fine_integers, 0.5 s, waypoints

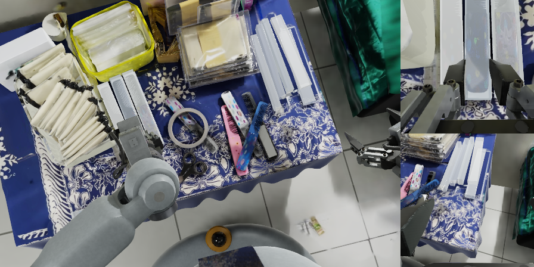R 290 -333 190, 76 23 -61, 27 -96 -2, 98. L 405 124 32, 52 8 -85, 16 -99 1, 27. Camera 157 37 1153, 19 -5 -98, -24 -97 0
28959,-33294,18976,-26754,-3508,-13130,9840,40530,12441,3185,-29762,-2349,-8484,2694

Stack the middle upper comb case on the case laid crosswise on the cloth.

28959,-33294,18976,-26754,-3508,-13130,9840,39790,12333,5111,-29800,-2126,-8453,0
